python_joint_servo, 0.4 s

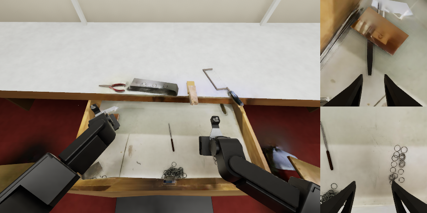R joints -1 30 54 -109 -25 -57 63, 371 -175 124, 30 -2 -95, -3 -100 2, 59. L joints 8 -23 -36 86 48 64 -47, 463 265 70, 25 15 -96, 57 -82 2, 35. Torso joints 47. Base. Camera 219 24 710, 49 0 -87, 0 -100 0
right.servo_j([-0.016, 0.530, 0.937, -1.900, -0.441, -0.993, 1.107])
right.gripper.move(0.059)
left.servo_j([0.143, -0.407, -0.625, 1.502, 0.841, 1.110, -0.824])
left.gripper.move(0.035)
torso.move(0.047)
base.move(0.000, 0.000, 0.000)

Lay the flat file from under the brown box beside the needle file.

right.gripper.move(0.060)
left.servo_j([0.143, -0.361, -0.585, 1.344, 0.882, 0.991, -0.738])
left.gripper.move(0.036)
